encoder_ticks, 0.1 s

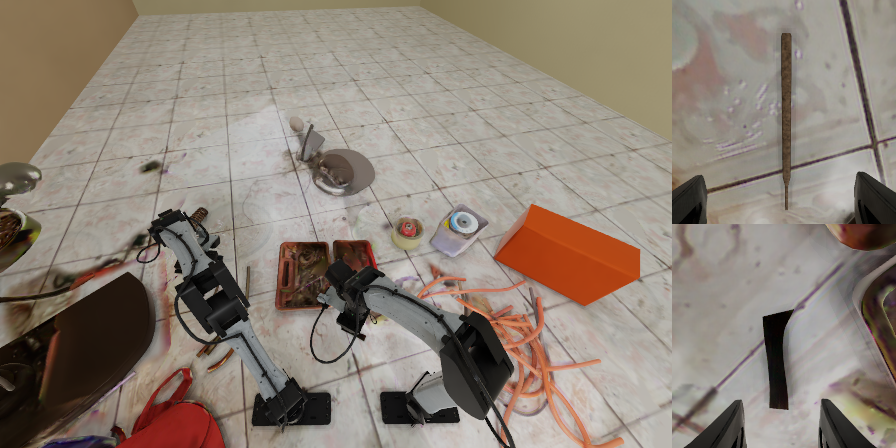R joints 40 88 61 -61 0 -20, 200 6 78, 2 3 -100, 87 -49 1, 38. L joints 40 131 124 -82 -1 44, 342 457 98, 1 2 -100, -6 -100 -2, 73. Camera -66 76 841, 64 -3 -77, -1 -100 3
2506,3046,2739,1355,2044,1817,38,2505,3538,3458,1118,2042,2547,73

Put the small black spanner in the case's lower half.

2503,3051,2733,1345,2044,1814,39,2505,3534,3445,1124,2046,2552,72
